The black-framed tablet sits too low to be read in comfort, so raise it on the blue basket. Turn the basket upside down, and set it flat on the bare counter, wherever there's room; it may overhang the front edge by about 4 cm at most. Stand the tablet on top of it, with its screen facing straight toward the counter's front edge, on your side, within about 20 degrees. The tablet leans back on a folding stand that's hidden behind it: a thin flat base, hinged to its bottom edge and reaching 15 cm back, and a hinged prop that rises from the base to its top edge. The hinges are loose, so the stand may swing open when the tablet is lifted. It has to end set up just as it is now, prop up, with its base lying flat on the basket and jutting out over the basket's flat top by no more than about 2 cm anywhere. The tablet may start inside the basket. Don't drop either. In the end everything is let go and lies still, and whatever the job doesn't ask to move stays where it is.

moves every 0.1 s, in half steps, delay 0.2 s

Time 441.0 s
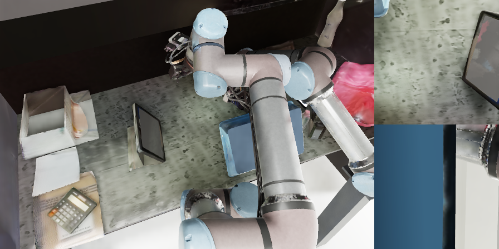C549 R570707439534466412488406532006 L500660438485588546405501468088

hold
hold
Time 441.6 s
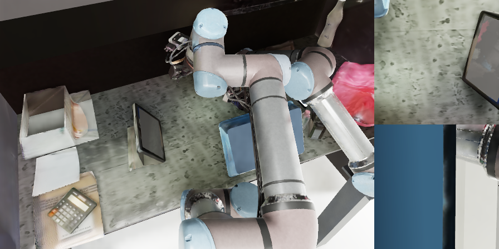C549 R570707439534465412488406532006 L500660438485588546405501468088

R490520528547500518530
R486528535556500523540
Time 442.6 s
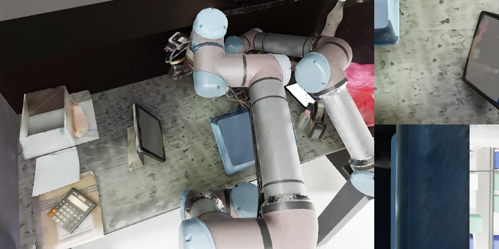C549 R566722449535523409509403478086 L500660438485588546405501468088

R483628541537500515500
R486616535527500510500
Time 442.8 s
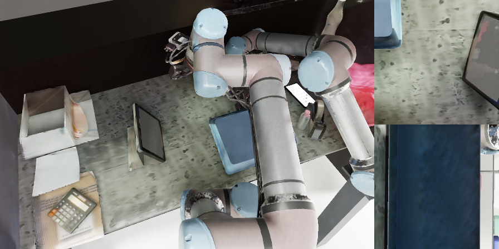C549 R565730452534534412513406468087 L500660438485588546405501468088

R490604528519500508500
R492586520512500504500
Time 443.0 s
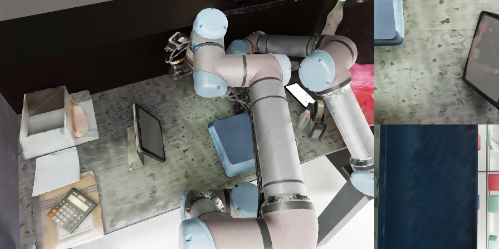C549 R564737454533542415516409461088 L500660438485588546405501468088

R494572515506500501500
R492548523
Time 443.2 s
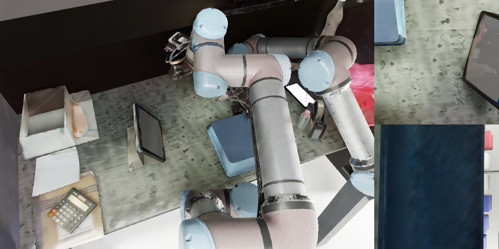C549 R563743456532545417517411458088 L500660438485588546405501468088

R489532530
R484518543
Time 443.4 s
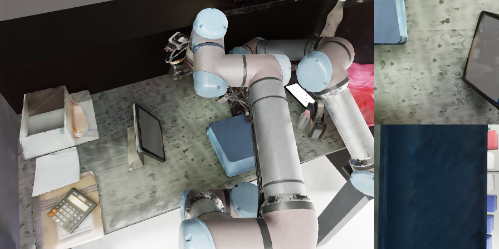C549 R563747457532546417517411457088 L500660438485588546405501468088

R479508552
R476500562
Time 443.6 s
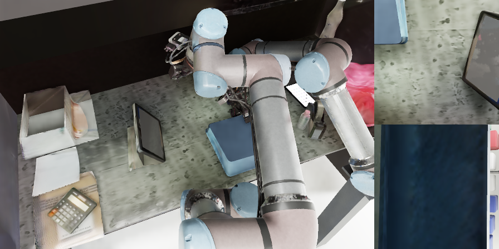C549 R562749459532546417517411457088 L500660438485588546405501468088

R473496567
R473486572
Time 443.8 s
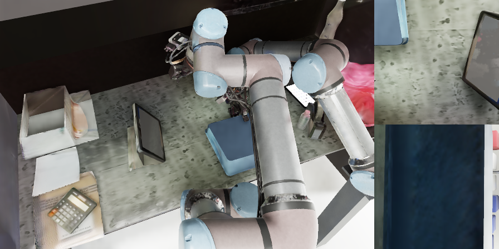C549 R561749462532546417517411457088 L500660438485588546405501468088

R472478575
R478480559
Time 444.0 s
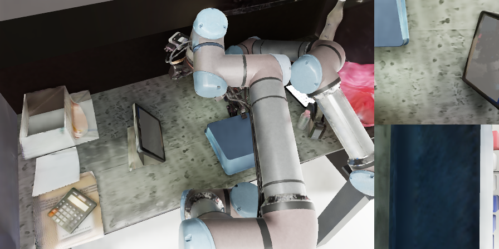C549 R560749465532546417517411457088 L500660438485588546405501468088

R486486540
R492492523
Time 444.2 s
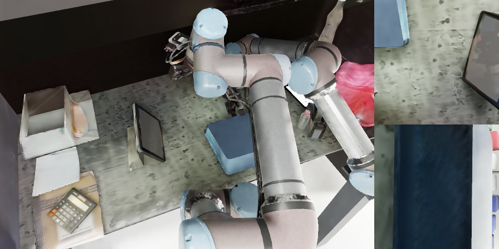C549 R558747471532546417517411457088 L500660438485588546405501468088

R496496512
R497498505
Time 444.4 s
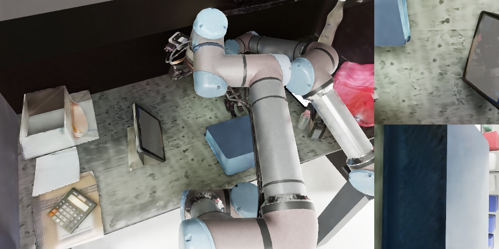C549 R557746473532546417517411457088 L500660438485588546405501468088

hold
hold
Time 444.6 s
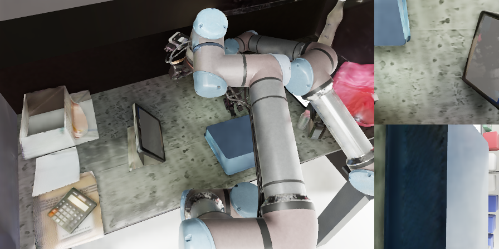C549 R557746473532546417517411457088 L500660438485588546405501468088

hold
hold
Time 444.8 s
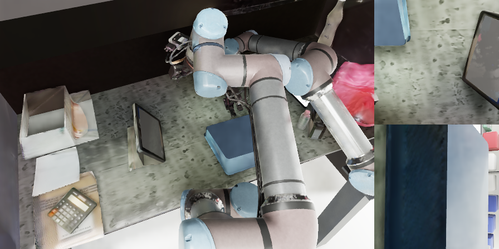C549 R557746473532546417517411457088 L500660438485588546405501468088

hold
R499486502 L488514496502502496500
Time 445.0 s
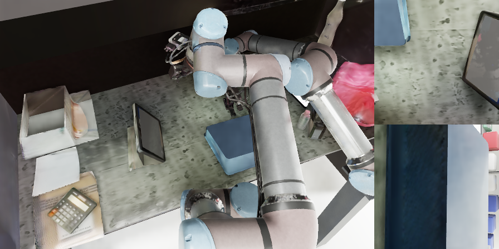C549 R557746474532546417517411457088 L500660438486588546405501468088

R499470506 L479530493502502492500
R504440514502508501500 L448570486506504480500
R511414522502516501500 L423604480511506470500
R529400527502532501500 L397636473514510460495
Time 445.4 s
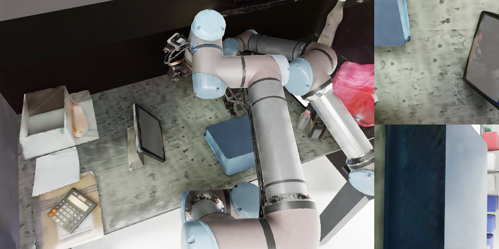C549 R557745474532546417516411457088 L499662437488588546405503469088

R541396529504546502500 L382656467517512455495
R561406525503560499500 L370668463519512451492
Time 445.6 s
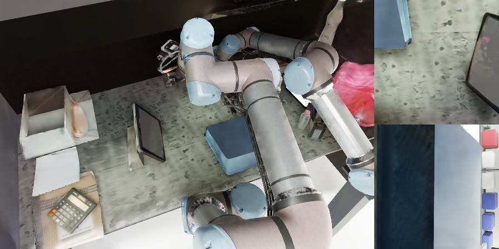C549 R557739475529547416515412456088 L494669436495588548405510470088

R573414525504568500500 L366674459520512449490
R584426524505578498500 L362672461522510450492
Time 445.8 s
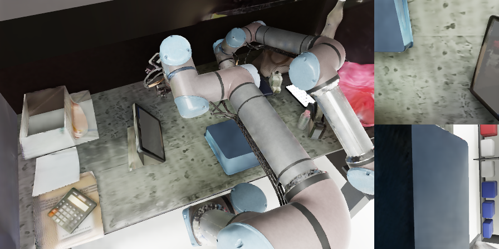C549 R560733477520547414510412454088 L487679434505586550406520474085

R593434522505584498500 L360668465521510452494
R597442522505588498500 L359656475519508456494
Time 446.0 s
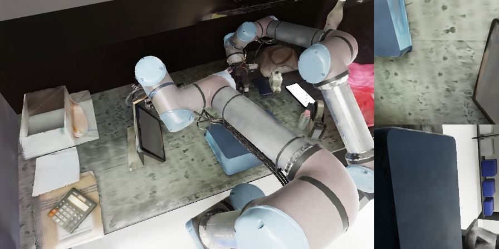C549 R565728479507548412503412452088 L478689432515583553408531477081

R600444521505590498500 L356646485517508459500
R602446522504590500500 L356624503515506467500
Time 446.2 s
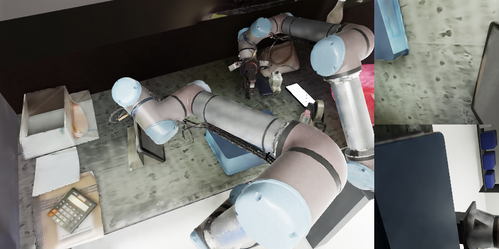C549 R570724480492549413494413451088 L470700430525579556411542480077

R602448520504592500500 L357608518512506473500
R604448521504592500500 L380580525509504482500
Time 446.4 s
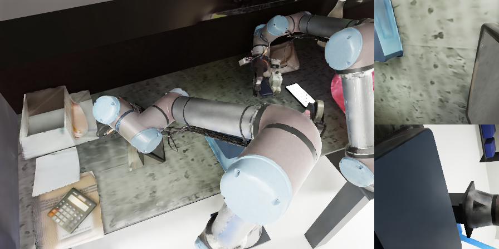C549 R576721482476550417485413452088 L462708430532575558415549483076

R604450521505592498500 L401556529506502489500
R602450522505590498500 L434534522503500495500
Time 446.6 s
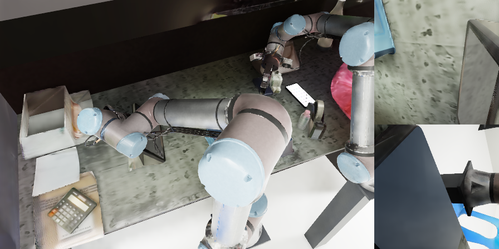C549 R583718483460551423476414455088 L453714431536572559417554485075

R599452523505588498500 L459518514
R583460519503574499500 L477510508
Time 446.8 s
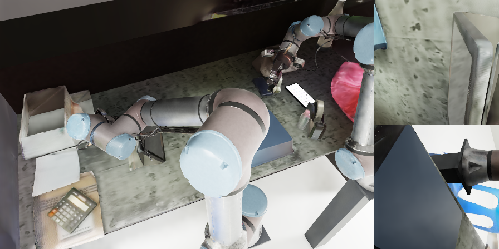C549 R587716484450551430469414459088 L449716432538571560418556486075

R567468515503560499500 L488504505
R545478510502540501500 L494502503
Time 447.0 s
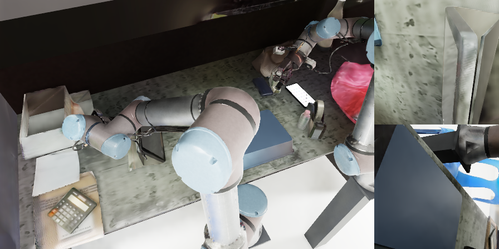C549 R595712486436553444460415466088 L446718434538570560418556486075

R527486505502524501500
R515492501500512500500
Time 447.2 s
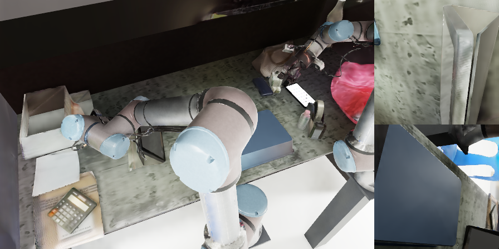C549 R598710487430553452456415470088 L445718434538570560419556486075

R507496499
hold
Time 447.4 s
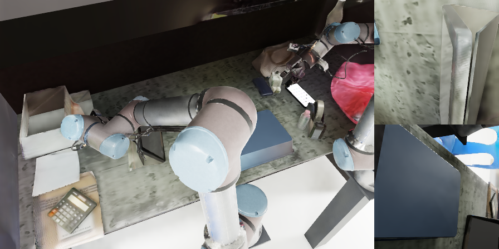C549 R600710487428553456455415472088 L445718434538570560419556486075

hold
hold
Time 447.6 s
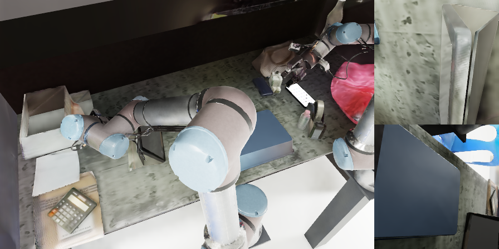C549 R600710487427553456455415473088 L445718434538570560418556486075

hold
hold
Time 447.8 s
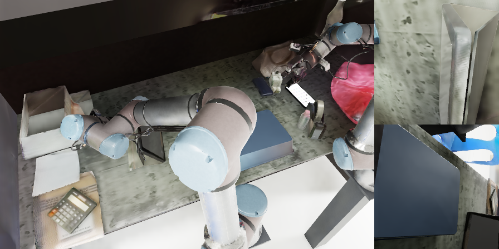C549 R600709487427553456455415473088 L445718434538570560418556486075

hold
L506520514
L509542530
L516574551500500500493
L521600568500502500493
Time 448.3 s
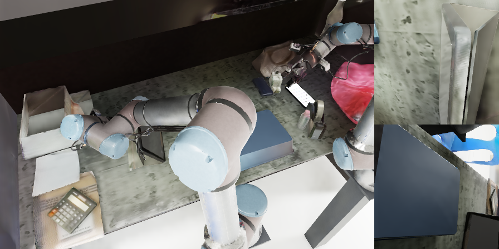C549 R600709487427553456455415473088 L445719435538570560418556486075

L520600569500502500488
L520596565500502500488
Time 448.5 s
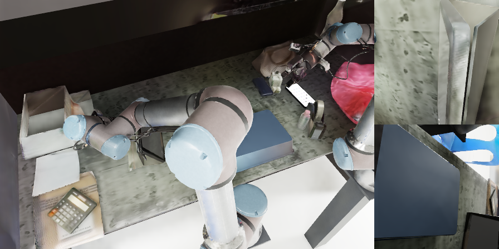C549 R600709487427553456455415473088 L446724438538570561418556486075

L516576551500500500491
L512558538498500499493
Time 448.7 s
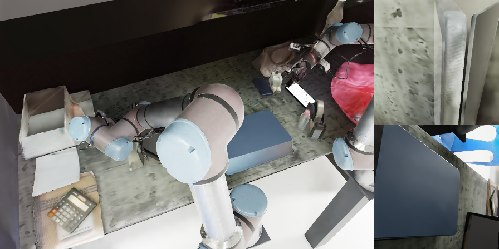C549 R600709487427553456455415473088 L447730443538570560418556487069

L508538524
L506524514
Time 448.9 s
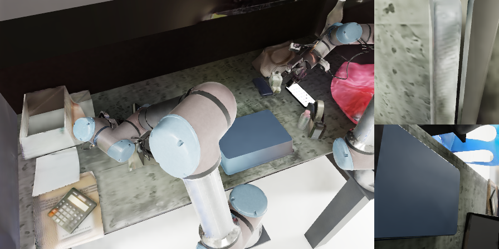C549 R600710487427553456455415473088 L448734446538570561418556487064

L505514507
L504508502
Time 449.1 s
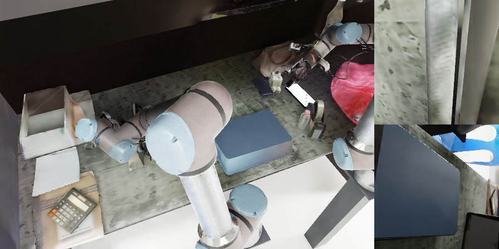C549 R600710487427553456455415473088 L448736447538570560418556486062

L502504501500500500460
L503502499500500500460
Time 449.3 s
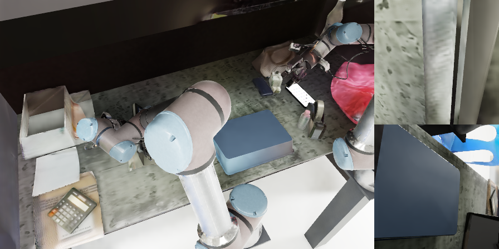C549 R600710487427553456455415473088 L448736447538570560418556486062

L503500499500500500460
L503498499
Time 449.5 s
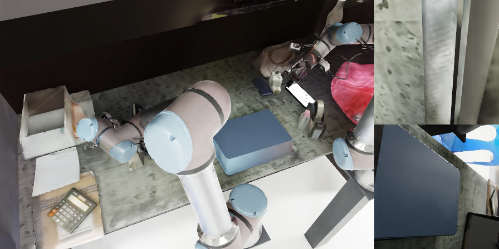C549 R600710487427553456455415473088 L448737447538570560418556486062

L500496500500500500460
L500494500500500500463
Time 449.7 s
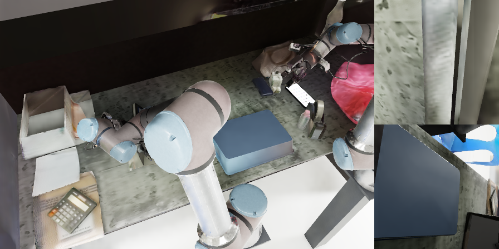C549 R600710487427553456455415473088 L448737447538570560418556486038

L500492500500500500463
L500490500500500500463
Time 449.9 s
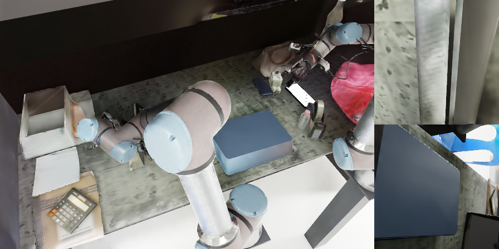C549 R600710487427553456455415473088 L448737447538570560418556486038

L504484502
L505476503
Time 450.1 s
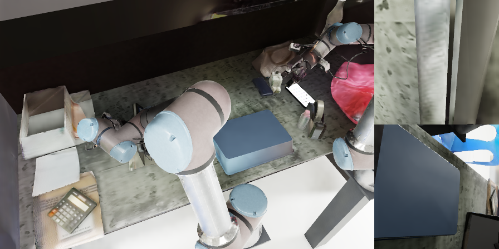C549 R600710487427553456455415473088 L448737447538570560418556486038

L512458502
L519444503
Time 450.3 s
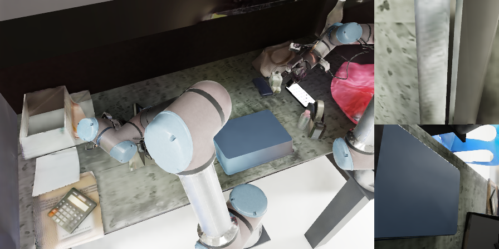C549 R600710487427553456455415473088 L449736447538570560419556486038

L521440502
L521440502
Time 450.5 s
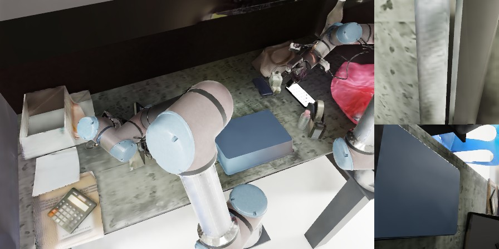C549 R600709487427553456455415473088 L449734447538570560418556486038

L515454501
L511468501
